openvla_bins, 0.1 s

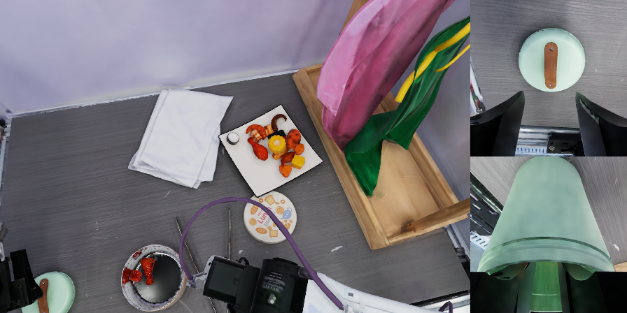R 77 284 592, -5 42 91, 31 -86 41, 25. L -431 278 605, -8 16 98, 96 -24 11, 57. Camera 769, 0 -43 -90

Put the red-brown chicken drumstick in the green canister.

128 127 126 128 128 128 70 128 128 128 128 128 128 168
